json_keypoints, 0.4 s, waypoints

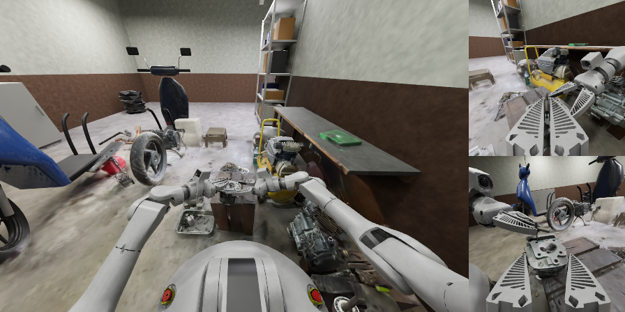R 570 8 101, 26 88 -40, 93 -35 -15, 103. L 562 70 161, 68 -62 -39, -67 -74 0, 12. Base. Camera 37 26 663, 84 0 -54, 0 -100 0
{"right": {"points": [538.5, -97.5, 149.4, 512.7, 29.2, 110.6, 626.9, -13.5, 91.5]}, "left": {"points": [481.0, 144.9, 207.5, 551.6, 58.4, 160.7, 573.2, 82.0, 160.6]}, "base": [0.0, 0.0, 0.000]}

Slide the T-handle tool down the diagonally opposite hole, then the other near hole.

{"right": {"points": [538.6, -97.4, 149.4, 515.8, 28.1, 110.1, 623.8, -12.3, 92.0]}, "left": {"points": [500.0, 129.0, 318.7, 574.6, 45.5, 274.4, 588.3, 60.1, 274.6]}, "base": [-0.2, 0.1, 0.000]}
